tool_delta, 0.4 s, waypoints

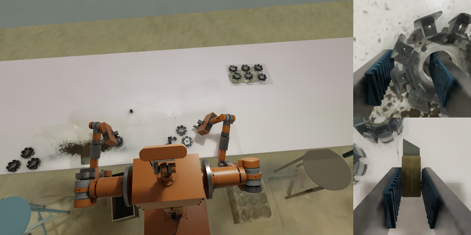R 144 1247 656, -43 87 23, 48 1 88, 19. L -485 1303 591, 23 97 11, 45 0 -89, 36. Camera 1320, -2 86 51, 100 2 0

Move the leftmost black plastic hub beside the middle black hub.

R500500500500500500481 L503500485500500500464
